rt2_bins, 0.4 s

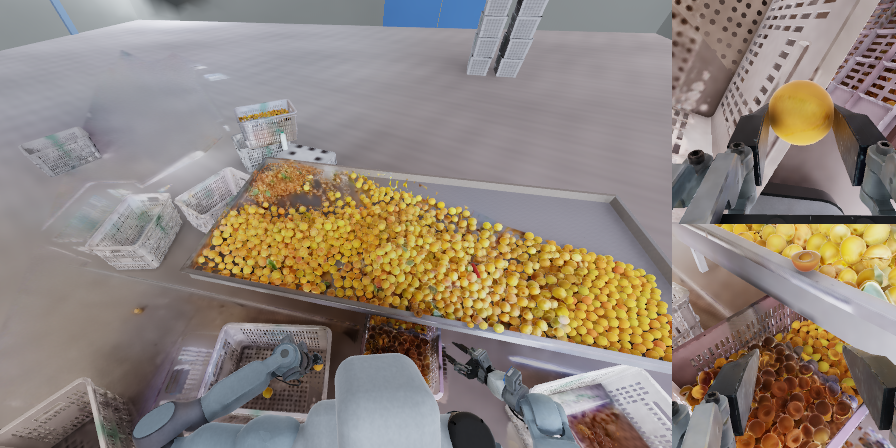R 270 -342 485, 76 46 -46, 52 -85 0, 57. L 291 151 324, 18 -28 -94, 39 -86 34, 38. Camera -50 67 1504, 70 -2 -72, -6 -100 -2

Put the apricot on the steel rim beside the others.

0 138 213 112 130 127 177 112 141 83 154 85 98 97 186
